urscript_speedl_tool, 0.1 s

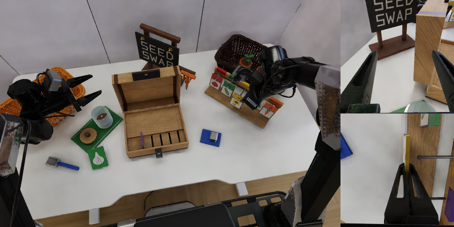R 260 646 392, -26 94 22, 62 -1 79, 4. L -250 567 399, 83 6 55, 55 0 -83, 70. Camera 757, 0 89 46, 100 0 0

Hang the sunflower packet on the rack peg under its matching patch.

speedl(in_tool([0.005, 0.030, 0.005, 0.00, 0.00, 0.00]), a=5) # right
rq_move(255) # right
speedl(in_tool([0.000, 0.000, 0.000, 0.00, 0.00, 0.00]), a=5) # left
rq_move(71) # left
